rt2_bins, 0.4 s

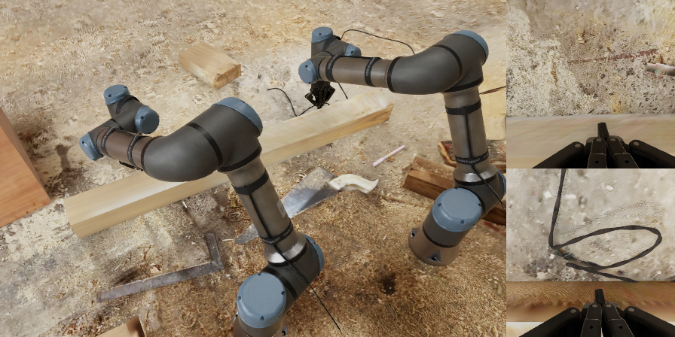R 649 -270 67, -17 -1 -99, 2 -100 0, 0. L 636 451 68, -16 -1 -99, 2 -100 0, 0. Camera -339 482 1147, 58 -27 -77, -42 -91 0

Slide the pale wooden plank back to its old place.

0 132 128 120 127 131 128 255 132 128 120 128 133 128 255
